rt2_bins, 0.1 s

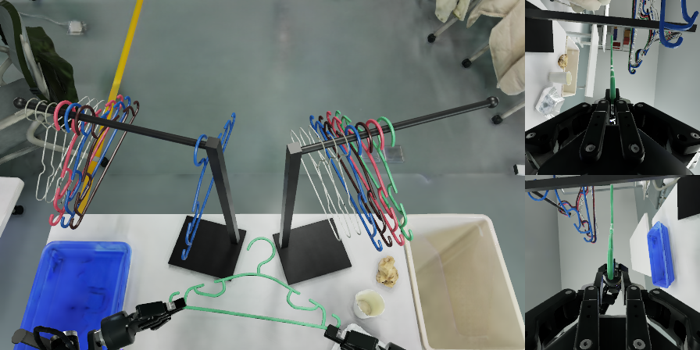R 253 -161 342, 42 91 -3, -9 1 -100, 25. L 307 174 340, 41 -91 -2, 9 1 100, 6. Camera 159 -25 1223, 48 2 -88, 2 -100 -1

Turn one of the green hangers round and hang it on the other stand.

0 130 129 128 128 128 128 184 128 128 128 128 128 128 255
